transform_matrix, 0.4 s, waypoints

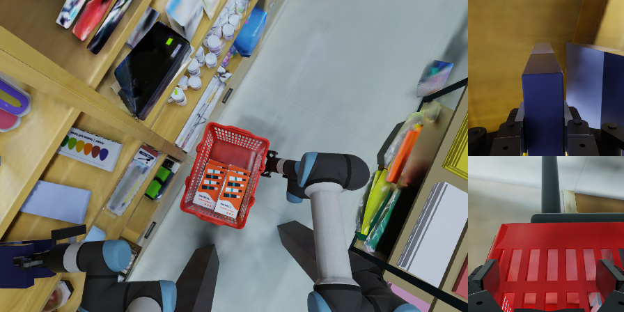R 514 -180 -571, 35 53 -77, -83 55 1, 73. L 392 594 111, 17 96 -21, -4 -21 -98, 21. Camera 431 -7 889, 10 -3 -99, -27 -96 0
right matrix: -0.431 -0.833 0.346 0.514 -0.640 0.553 0.534 -0.180 -0.636 0.009 -0.772 -0.571; gripper: 0.073
left matrix: 0.984 -0.044 0.172 0.392 -0.178 -0.206 0.962 0.594 -0.007 -0.978 -0.211 0.111; gripper: 0.021

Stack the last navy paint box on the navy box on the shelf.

right matrix: -0.431 -0.833 0.346 0.509 -0.640 0.553 0.533 -0.188 -0.636 0.009 -0.772 -0.567
left matrix: 0.984 -0.042 0.171 0.392 -0.176 -0.207 0.962 0.598 -0.005 -0.977 -0.211 0.095; gripper: 0.000
